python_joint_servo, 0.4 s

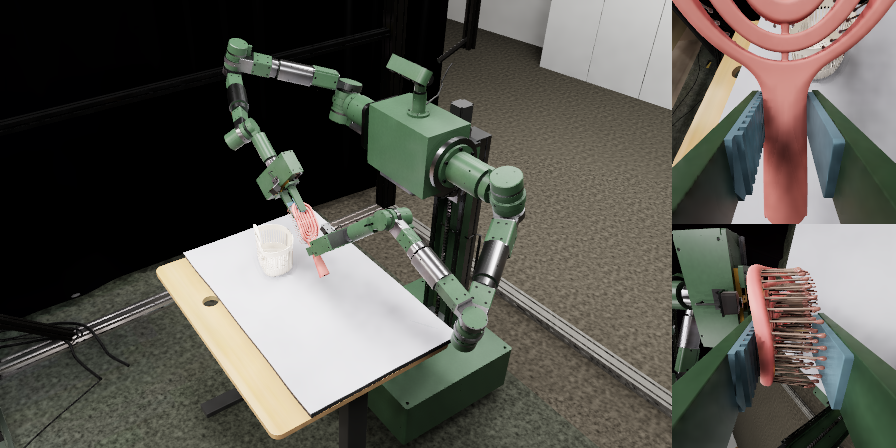R joints 18 65 -18 -98 142 34 29, 409 -16 302, -5 79 -61, 26 -58 -77, 30. L joints 17 59 -19 -125 -66 61 -10, 410 70 216, 26 -71 -65, -97 -19 -18, 24. Camera 1169 1300 1291, -46 -68 -56, -83 56 0
right.servo_j([0.308, 1.131, -0.319, -1.702, 2.472, 0.596, 0.508])
right.gripper.move(0.030)
left.servo_j([0.296, 1.036, -0.337, -2.186, -1.145, 1.057, -0.172])
left.gripper.move(0.024)

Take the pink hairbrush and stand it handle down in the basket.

right.servo_j([0.308, 1.131, -0.317, -1.702, 2.469, 0.598, 0.512])
right.gripper.move(0.000)
left.servo_j([0.297, 1.037, -0.336, -2.189, -1.136, 1.059, -0.184])
left.gripper.move(0.052)
